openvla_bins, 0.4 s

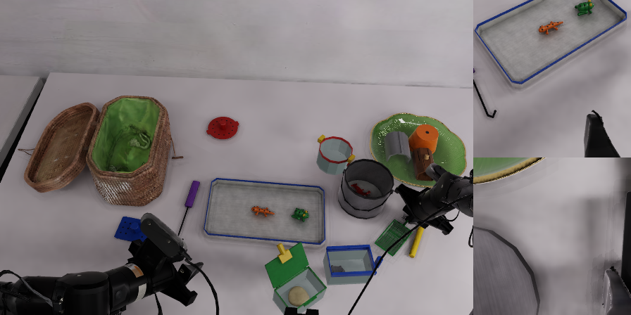R 411 139 1079, -4 35 94, 72 66 -22, 14. L -85 183 811, 53 -4 85, 73 54 -43, 34. Camera 957, 0 -62 -78

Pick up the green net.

123 112 101 131 124 121 0 140 123 131 133 136 141 86
